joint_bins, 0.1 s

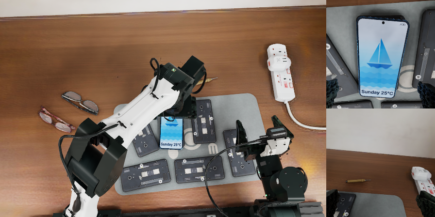R joints -3 2 1 -4 -7 -4, 244 -236 175, 99 10 -9, 10 -99 6, 88. L joints -42 120 98 -68 -1 -39, 307 -11 87, 2 0 -100, -3 -100 0, 86. Camera 35 20 886, 34 0 -94, -3 -100 -1

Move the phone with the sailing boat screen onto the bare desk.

128 128 128 128 128 128 255 128 129 128 128 127 128 255
